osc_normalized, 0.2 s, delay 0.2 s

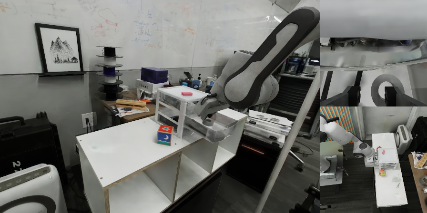R 595 -14 403, 37 -1 -93, -5 -100 0, 29. Camera 268 534 668, 71 -61 -37, -63 -78 7

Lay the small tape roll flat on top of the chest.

[0.001, 0.002, 0.003, 0.000, 0.000, 0.000, 0.21]
